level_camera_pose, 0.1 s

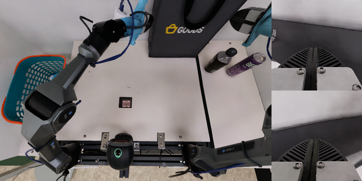R 399 341 406, -39 40 83, 14 91 -38, 0. L 58 370 418, 61 43 67, 29 -90 32, 0. Camera 583, -1 96 28, 100 1 0
R600585351461540583514591462000 L515592354561543567529410532000

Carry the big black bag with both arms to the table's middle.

R593586357457541580517591463000 L520592358563540567527408530000
